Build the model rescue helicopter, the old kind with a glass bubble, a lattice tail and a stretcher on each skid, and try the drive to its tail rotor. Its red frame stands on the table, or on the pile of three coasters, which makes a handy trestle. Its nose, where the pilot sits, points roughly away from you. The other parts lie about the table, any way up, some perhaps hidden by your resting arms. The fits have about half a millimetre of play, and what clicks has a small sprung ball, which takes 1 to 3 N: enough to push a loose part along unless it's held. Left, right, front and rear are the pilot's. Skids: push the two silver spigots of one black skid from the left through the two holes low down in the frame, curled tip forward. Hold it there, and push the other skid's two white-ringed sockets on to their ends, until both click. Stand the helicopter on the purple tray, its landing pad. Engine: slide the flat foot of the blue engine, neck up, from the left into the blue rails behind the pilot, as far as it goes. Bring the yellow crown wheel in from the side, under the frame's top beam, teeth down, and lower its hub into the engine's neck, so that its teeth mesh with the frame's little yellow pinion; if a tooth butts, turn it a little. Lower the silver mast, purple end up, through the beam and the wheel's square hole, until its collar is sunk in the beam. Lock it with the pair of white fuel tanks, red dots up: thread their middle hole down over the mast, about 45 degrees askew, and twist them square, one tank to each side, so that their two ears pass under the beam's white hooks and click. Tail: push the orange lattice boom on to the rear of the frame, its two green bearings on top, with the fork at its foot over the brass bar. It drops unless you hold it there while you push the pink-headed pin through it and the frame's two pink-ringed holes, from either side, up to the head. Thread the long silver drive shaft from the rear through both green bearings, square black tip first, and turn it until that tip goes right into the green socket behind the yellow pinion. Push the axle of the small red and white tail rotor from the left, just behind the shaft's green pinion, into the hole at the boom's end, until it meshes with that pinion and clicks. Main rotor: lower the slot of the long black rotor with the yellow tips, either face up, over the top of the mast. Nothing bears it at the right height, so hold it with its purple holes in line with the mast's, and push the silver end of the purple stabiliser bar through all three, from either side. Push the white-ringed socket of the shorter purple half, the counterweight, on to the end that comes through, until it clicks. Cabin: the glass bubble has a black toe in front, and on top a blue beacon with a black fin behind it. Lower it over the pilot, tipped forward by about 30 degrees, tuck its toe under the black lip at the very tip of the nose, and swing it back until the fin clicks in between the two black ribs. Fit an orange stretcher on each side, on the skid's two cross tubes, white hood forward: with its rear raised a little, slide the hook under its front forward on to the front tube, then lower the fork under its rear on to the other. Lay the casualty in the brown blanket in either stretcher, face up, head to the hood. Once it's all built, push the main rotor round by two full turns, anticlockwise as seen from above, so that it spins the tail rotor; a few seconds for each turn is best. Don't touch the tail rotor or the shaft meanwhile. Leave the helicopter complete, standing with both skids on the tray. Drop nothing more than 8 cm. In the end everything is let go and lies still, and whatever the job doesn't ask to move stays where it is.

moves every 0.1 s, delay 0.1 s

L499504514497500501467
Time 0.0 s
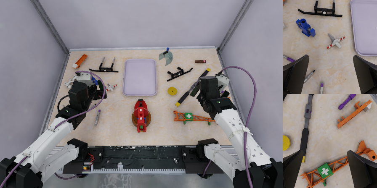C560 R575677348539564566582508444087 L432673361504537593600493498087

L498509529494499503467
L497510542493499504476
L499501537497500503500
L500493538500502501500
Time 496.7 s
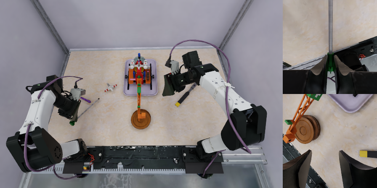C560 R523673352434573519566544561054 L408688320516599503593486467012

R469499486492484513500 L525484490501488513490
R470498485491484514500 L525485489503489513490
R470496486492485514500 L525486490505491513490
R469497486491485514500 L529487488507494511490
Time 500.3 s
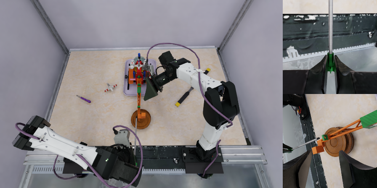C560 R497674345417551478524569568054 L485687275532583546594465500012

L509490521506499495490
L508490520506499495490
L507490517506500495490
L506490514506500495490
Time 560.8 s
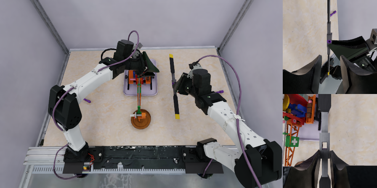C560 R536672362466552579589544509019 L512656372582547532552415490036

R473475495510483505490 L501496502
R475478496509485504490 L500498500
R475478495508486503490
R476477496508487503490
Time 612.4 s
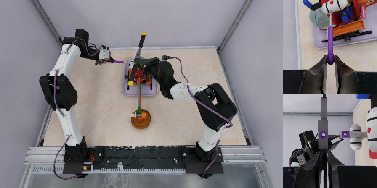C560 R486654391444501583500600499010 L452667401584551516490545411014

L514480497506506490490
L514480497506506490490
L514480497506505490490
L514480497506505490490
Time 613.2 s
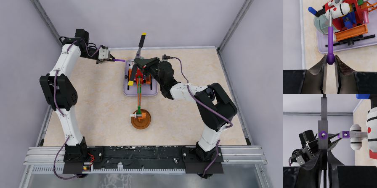C560 R486654391444501583500600499010 L455665401588545515489549414014

L503490497502501497490
L501493498
L500496499
hold
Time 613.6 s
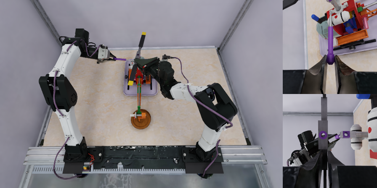C560 R486654391444500583500600500010 L456662401590542514489552415014

L499504501
L499505501
L498505501
L499505500
L499505500
L499504500
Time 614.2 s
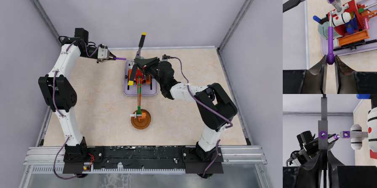C560 R486654391444500583500600500010 L456662401590542515490552415014

L498503501
L499502501
L499502501
R501502500500496500491 L499502501
R503503500500492500491 L499502501
R503504499500488499491 L499502501
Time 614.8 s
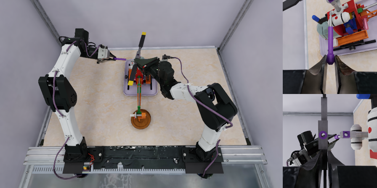C560 R486654391443500582500600500010 L456662400590542515490551415014

R504505499500486499491 L499502501
R501506498500484499491 L499502501
R499507496500482499491 L499502501
R497510496500482498491 L499502501
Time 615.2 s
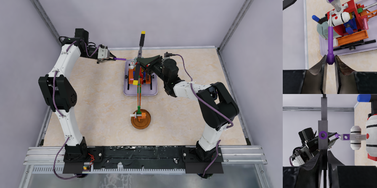C560 R489653392436499577500600501010 L456662400590542515490551415014

R497516497499483497491
R496522497498486497491
R495527498497490497491
R495528498497493497491
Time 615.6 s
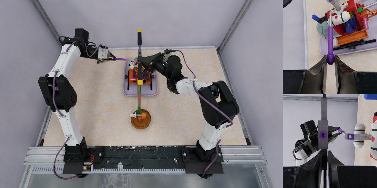C560 R490652391427498569499600502010 L456662400589542515490551415014

R496524499498495498491
R497520500499497498491
R498517501500497498491
R498517501
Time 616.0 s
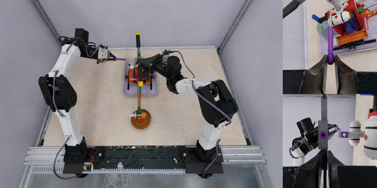C560 R489654391425500566500600500010 L456662400589542515490551415014

R498517501
R499517501
R499516501
R500509501
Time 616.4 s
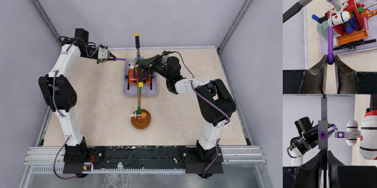C560 R488658391424501565501600499010 L456662400589542515490551415014

R501503500
hold
hold
hold
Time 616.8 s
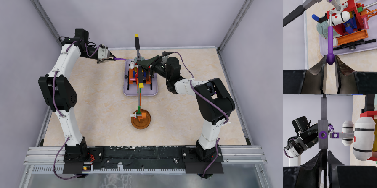C560 R489659391424501564502600501010 L456662400589542515490551415014

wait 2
R500502500
R500504500
R500505500
R500507500
R500510500
R500513500
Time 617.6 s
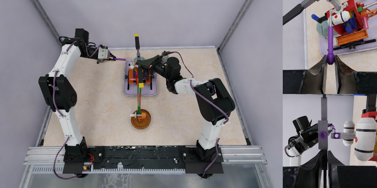C560 R489658391424500564501600501010 L456663401589542515490551415014

R500512500
R501510499
R501509498
R501508498
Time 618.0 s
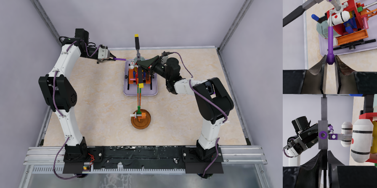C560 R488659391424500564501600502010 L456663401589542515490551415014

R501508498
R501508499
R501508499
R501505500
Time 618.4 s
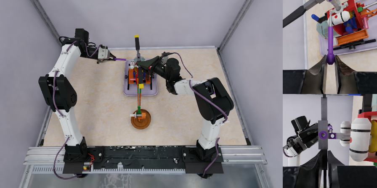C560 R489660391424500564501600501010 L456663401589542515490551415014

R500503500
hold
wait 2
R499502500500503500491
R498503500500506500491
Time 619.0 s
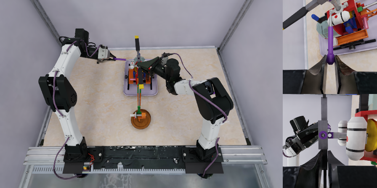C560 R489661391424501564502600501010 L456663401589542515490551415014

R497504500499508500491
R497503502499511501491
R497503502499512500491
R497503501499513500491
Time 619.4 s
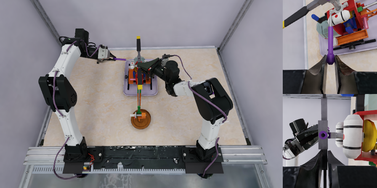C560 R488663391428501570502600501010 L456663401589542515490551415014

R498502502499514500491
R499501502499514501491
R500499502499511501491
R501496502500508501491
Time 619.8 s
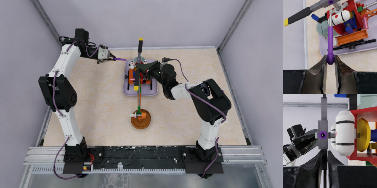C560 R487665391435502576502600500010 L456663401589542515490551415014

R501495501500505501491
R501495501500504501491
R501495500500503501491
R501494500500503501491
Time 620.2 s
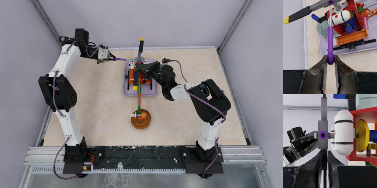C560 R487665391437502578502600500010 L456663401589542515490551415014

R501495500
R502495500
R502495500
R502495500
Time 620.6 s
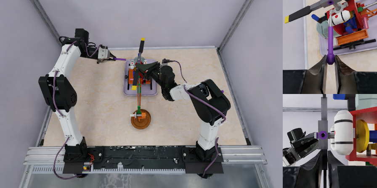C560 R487665391439502579502600499010 L456663401589542515490551415014

R501495500
R501495500
R500495500
R500496500
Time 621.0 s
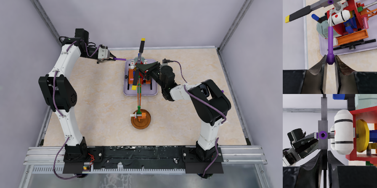C560 R488665391439502579502600498010 L456663401589542515490551415014

R500496500
R500496500
R500496499
R499496499
R499496499
R499496500
R500496500
R500496500
R500497500
R499497500
R499495499
R499493499
R500493500
R500493500
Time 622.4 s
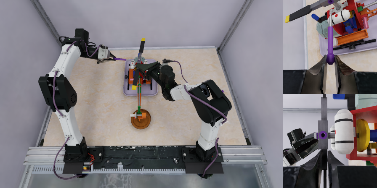C560 R488665391439503579502600498010 L456663401589542515490551415014

R500493500
R499494500
R499494500
R499493500
R500494501
R500494501
R500494500
R499494500
R499494500
R500494501
R500494501
R500495501
R500495501501499502491
R500495501
R500495500
R499495499
R499495499
R499495499
R499495500
R499495500
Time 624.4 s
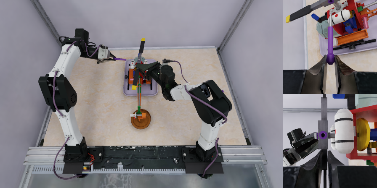C560 R488665391439503579502600497010 L456663401589542515490551415014

R499495500
R499496500
R500497501
R500506501
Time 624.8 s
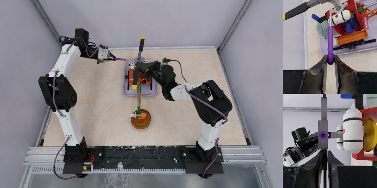C560 R487660391439497579498600503010 L456663401589542515490551415014

R499523502493500496491
R499534502490500494491
R500500500500500500491
R500500500
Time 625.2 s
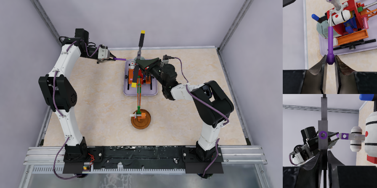C560 R488655391439492579496600507010 L456663401589542515490551415014

hold
hold
hold
R500502500
